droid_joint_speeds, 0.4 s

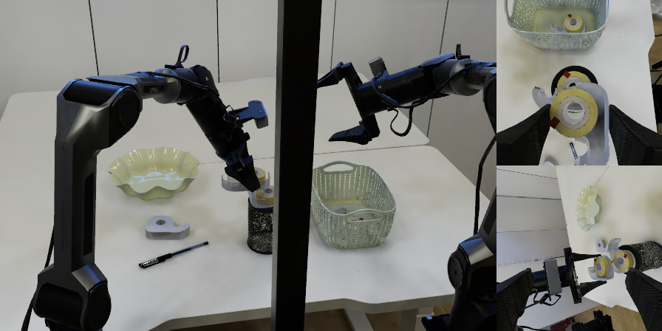R joints 0 81 -57 70 55 -8, 331 -132 290, 44 78 -44, -17 -41 -90, 99. L joints -33 106 -85 -25 57 67, 321 12 170, 4 -48 -88, -100 -3 -3, 61. Camera -709 145 737, 88 -11 -47, -12 -99 0

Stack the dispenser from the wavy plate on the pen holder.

[0.00, 0.00, 0.01, 0.00, 0.00, -0.01, 0.00, 0.00, -0.01, 0.01, -0.01, -0.03, 0.00, 0.50]
